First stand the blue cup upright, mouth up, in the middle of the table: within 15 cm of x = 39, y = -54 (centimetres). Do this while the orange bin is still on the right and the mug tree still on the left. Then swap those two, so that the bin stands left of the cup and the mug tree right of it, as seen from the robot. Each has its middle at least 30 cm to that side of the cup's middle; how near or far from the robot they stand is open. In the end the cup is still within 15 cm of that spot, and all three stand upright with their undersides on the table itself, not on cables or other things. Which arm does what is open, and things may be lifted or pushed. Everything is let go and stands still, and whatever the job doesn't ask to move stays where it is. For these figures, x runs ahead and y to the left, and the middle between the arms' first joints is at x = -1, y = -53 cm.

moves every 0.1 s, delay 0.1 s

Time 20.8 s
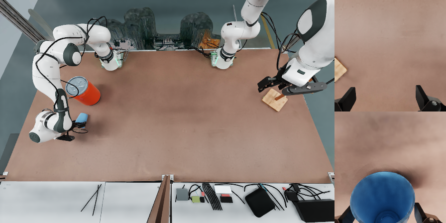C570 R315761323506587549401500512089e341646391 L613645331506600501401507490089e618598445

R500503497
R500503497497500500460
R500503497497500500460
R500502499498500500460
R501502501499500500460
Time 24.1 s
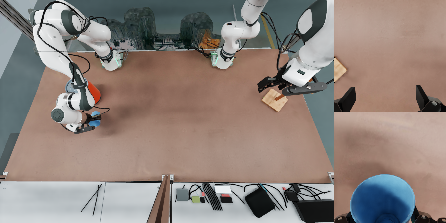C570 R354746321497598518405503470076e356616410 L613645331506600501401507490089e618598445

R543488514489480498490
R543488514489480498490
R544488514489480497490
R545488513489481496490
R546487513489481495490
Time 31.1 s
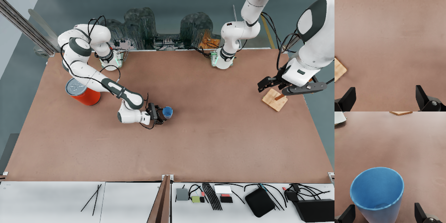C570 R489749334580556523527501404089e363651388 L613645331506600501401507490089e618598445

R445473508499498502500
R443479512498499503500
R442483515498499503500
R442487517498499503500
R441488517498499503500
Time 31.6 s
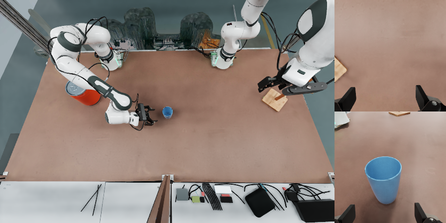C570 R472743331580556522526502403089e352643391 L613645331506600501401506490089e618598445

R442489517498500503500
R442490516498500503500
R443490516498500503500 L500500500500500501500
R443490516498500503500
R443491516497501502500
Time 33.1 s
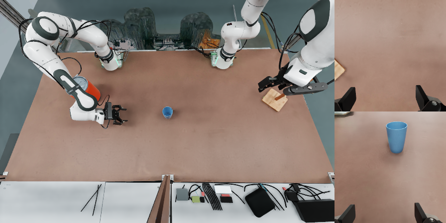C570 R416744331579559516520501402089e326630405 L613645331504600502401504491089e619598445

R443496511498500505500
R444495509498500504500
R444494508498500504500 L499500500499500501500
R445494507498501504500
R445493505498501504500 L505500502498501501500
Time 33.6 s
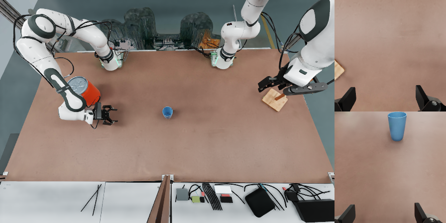C570 R395745330578561514517501401089e320628410 L613645331504600501401504491089e619598445

R446493504498501503500 L512502506498502500500
R447492504498500503500 L516503509497503500500
R447492503498500503500 L526504516495506500471
R447491503498500503500 L534505522492509500471
R447491502498500503500 L541506528491510500472
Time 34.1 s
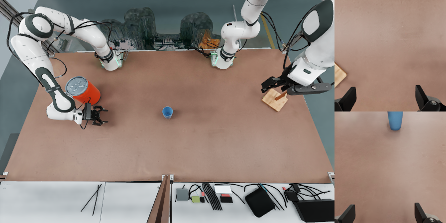C570 R376747329576563512514502401089e316628413 L618646330503600498400503495080e619598449

R448491503498501502500 L543508532490511501490
R448491503 L542509533490511501500
R449491503498501502500 L541511532490511501500
R449492503 L539512531490511501500
R450492502498501501500 L538513529490511502500
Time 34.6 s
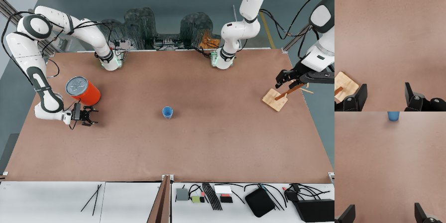C570 R359747328575565510512502401089e313629415 L634648336502599487400503508060e621596463

R451492502 L537513528490512502500
R451493502498501500500 L537512527490512502500
R451494503 L537512526490512502500
R452495502498501499500 L536511526490512503500
R452496504497501499500 L535511525490512503500
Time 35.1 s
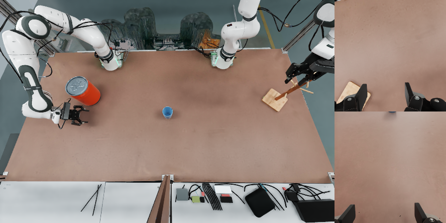C570 R338747329573568508509503400089e309630418 L653653345496597474403502523060e623596477

R452496505497501499500 L535511524490512503500
R453496506497501499500 L534510523490511503500
R453495509497501499500 L534509522490512504500
R454495512497501499500 L534508522491512504500
R455495514497501499500 L534508521491512504500
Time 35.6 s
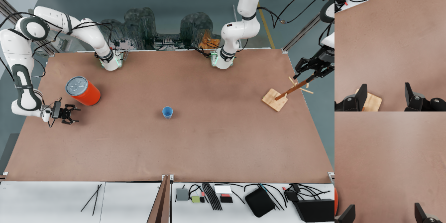C570 R320748331572569506506502400089e305632420 L670658353487593465407501537060e626598485

R456494519 L533507519491512504500
R458494522498501499500 L532506518490512505500
R460494524497501499500 L531506516491512505500
R463494529497501499500 L532505516491513505500
R466493533497501499500 L532505515492513506500
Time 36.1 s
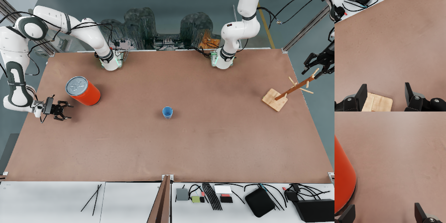C570 R303749338571570504503503400089e301633424 L687662361477587456413502549060e630599487

R468492536497501499500 L533504515494513506500
R472492539497501500500 L536502513495513506500
R475491543497501501500 L539501512496513505500
R479491547 L541501510496514505500
R484490551498500501500 L543501510498513504500
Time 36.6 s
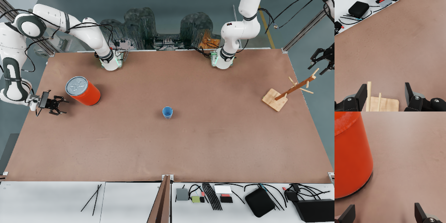C570 R291750349572570501500502400089e297634429 L699664369464579450420502560060e636599486

R487489554 L545501510499511502500
R489489555 L545502509501510501500
R494490553 L543504507504508499500
R499492548 L539508505506506496500
R503493542 L534514503509505495500
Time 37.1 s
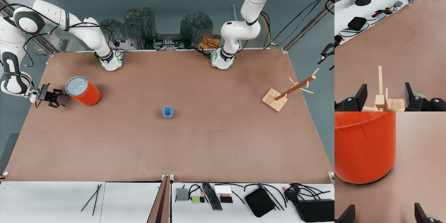C570 R283753365572570500499502400089e296631436 L714663377452568446427503568060e640598464

R505493535 L526515502509504497500
R505493529 L519511504507503499500
R504492524498500502500e509481518 L514507504505503500500
R503491518497500503500e509482518 L507503502503503501500
R504492514497500503500 L501503499503503501500
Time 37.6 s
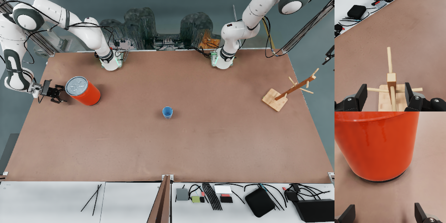C570 R282754375573569502499503400089e296628439 L725667379454574450429503570060e642603442

R506493511497500503500 L497505496503503502500
R508495511497500503500 L495508494503502502500
R509496510497500503500 L495510493503502502500
R509496511497500502500 L495511493503502502500
R508494510497500502500e506486515 L495510494503502501500
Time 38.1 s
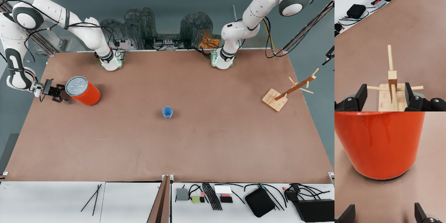C570 R283756378572569501499503400089e295628442 L726669379454574451429502570060e644604441

R506492509497499502500e506486515 L496508495502502501500
R504490507497500502500 L496506496502502501500
R504490505497501502500 L496505497
R504491504498501502500 L496505497
R504492504498500502500 L496505497
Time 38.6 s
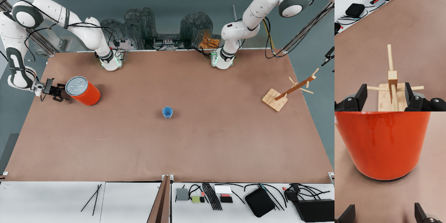C570 R283757380572569501499502400089e295628444 L726670378454574452429502571060e644604440

R505492504 L497504497
R504493505 L498503498
R503495504
R502497502
L500497501
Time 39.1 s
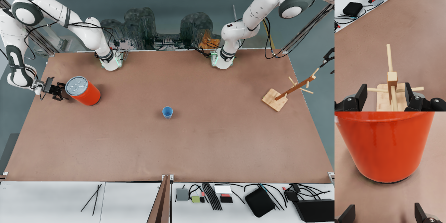C570 R284755381571571500500501400089e296625445 L725672378452575453430500572060e644605439

R500501498 L500496501
R500502497 L500497500
R499502497
R499502497
R499502497
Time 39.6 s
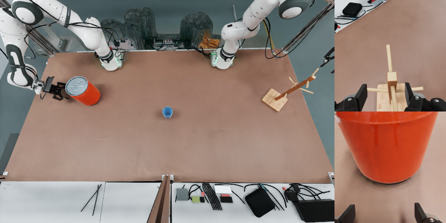C570 R284754381571571501500501400089e297624445 L725671378452575454430500572060e644605438

R499502497
R499502497
R499502497
R499502497
R499502498
R499502498
R498502499
R498501499
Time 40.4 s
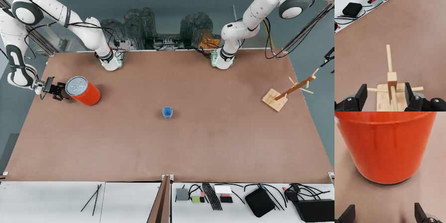C570 R285754381571570500500500400089e297625445 L725671378452575454430500572060e644605438

hold
hold
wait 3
R516499498 L495511501
R531499497 L491521501
R538499496500498500500 L489525501500499500500
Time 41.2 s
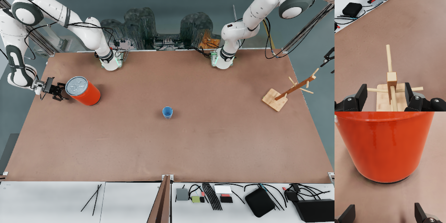C570 R284755380571570499499500400089e296625445 L725671378452574454430500572060e644605438

R546499499 L484532494
R548497502501499503500 L480534489
R548494506501499504500 L477533485
R542492509502499504500 L477527486
R537491510502500505500e524474507 L480520489497500499500
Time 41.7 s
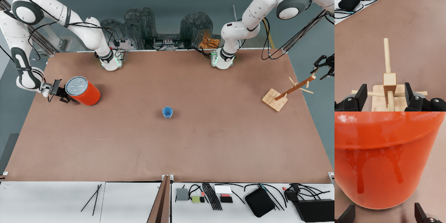C570 R300757377574568500501498400089e298623444 L720684374452575455429497571060e642605437

R540492510502500505500e525474508 L485509494496500499500
R547493509502501504500 L490501497496500499500
R550494510502501503500 L493496499495500499500
R552494511503501503500 L495494499495500499460
R553494511503501503500 L495494499496500499460
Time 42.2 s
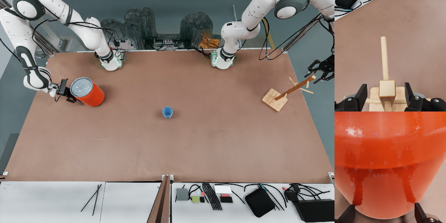C570 R314756376573568500502497400089e303618445 L717689372452576455429497570060e640604437

R554495512503501504500 L495495499496501499460
R555496513503501504500 L495495499497501499460
R555496514503501505500 L496495500497501499475
R554497516504500505500 L497495500498501499478
R553497516504499505500 L498495499498501500478
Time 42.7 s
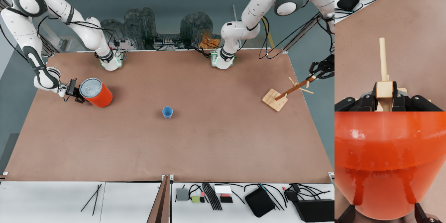C570 R333755375574567499501497400089e309614444 L716689372453575453429499570023e639603440

R552498517504499505500 L499495499499501500477
R552498516504499505500 L501496499
R552499515503499506500 L503494501
R553501516503499506500 L503491501
R551502517503498506500e528485498 L503488501
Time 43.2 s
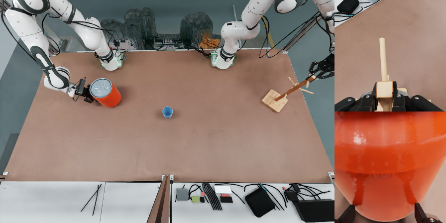C570 R352754375575567499501497400089e314611442 L715688371452574452430500571023e639602442

R550503518503498506500e526486498 L503476501
R549503518503498506500 L503466500
R548503517504499506500 L501457500
R548503517504499506500 L499457500502499502490
R548504516504498506500 L498460501502499502490
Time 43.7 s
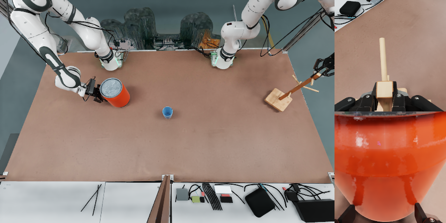C570 R371753376574567499502497400089e318609440 L717681371454575452430503572023e639601446

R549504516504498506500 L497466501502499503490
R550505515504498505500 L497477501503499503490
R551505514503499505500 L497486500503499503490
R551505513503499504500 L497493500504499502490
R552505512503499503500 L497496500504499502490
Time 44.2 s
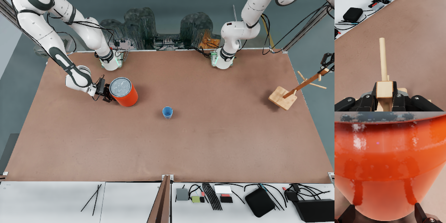C570 R388753377572569501504498400089e323609436 L716671371454574451430504572023e639600450

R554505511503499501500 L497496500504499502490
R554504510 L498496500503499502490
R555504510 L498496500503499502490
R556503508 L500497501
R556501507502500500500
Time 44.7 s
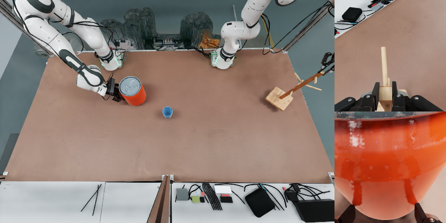C570 R406754378571571503505499400089e324612428 L716670371453574452430501571018e639600450

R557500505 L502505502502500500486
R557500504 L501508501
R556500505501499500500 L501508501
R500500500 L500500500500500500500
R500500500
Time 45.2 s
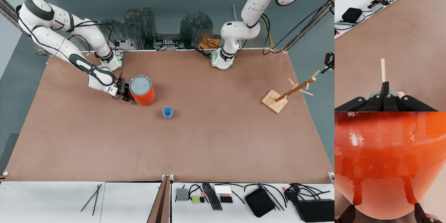C570 R423755379571571504507499400089e325618418 L715668371452574452430500571000e639600450

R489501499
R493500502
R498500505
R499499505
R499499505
